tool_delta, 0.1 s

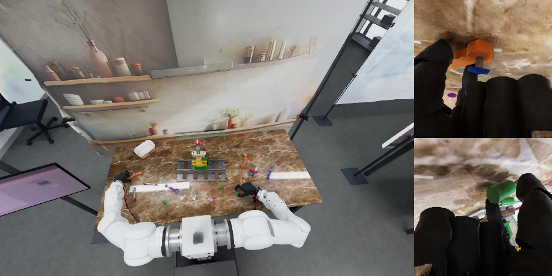R 200 1244 462, -85 45 -27, 30 0 -95, 33, tips 5 -119 209, 13 -165 193, -24 -127 100, -12 -128 91, 9 -120 81. L -646 1250 587, 37 87 33, -67 0 74, 27, tips -24 125 203, -13 155 194, -28 125 101, -16 123 93, 2 118 87. Camera 1262, -2 79 62, 100 2 0

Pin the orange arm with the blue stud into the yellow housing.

R501502502499500500503t500500500i500500500 L499500501500500500502t500500500i500500500
